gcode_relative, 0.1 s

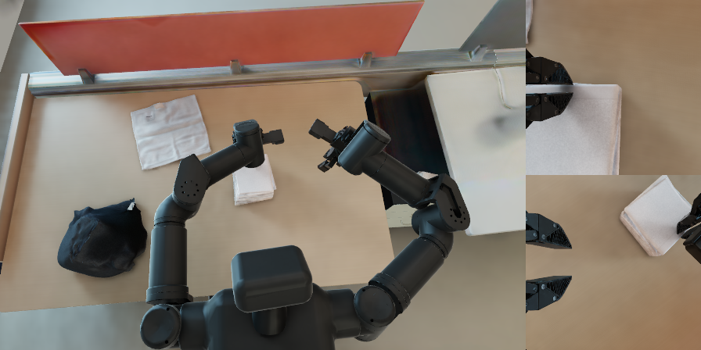R 484 -237 358, 14 19 -97, 83 -56 0, 38. L 567 32 229, 11 1 -99, -98 -18 -11, 12. Camera 47 8 1441, 34 -2 -94, -6 -100 0

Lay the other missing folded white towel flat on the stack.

T1 G91 G1 X0.0 Y0.0 Z0.0 A0.0 B0.0 C0.0 S39.8
T2 G91 G1 X-0.4 Y0.1 Z1.8 A0.0 B0.0 C0.0 S40.4
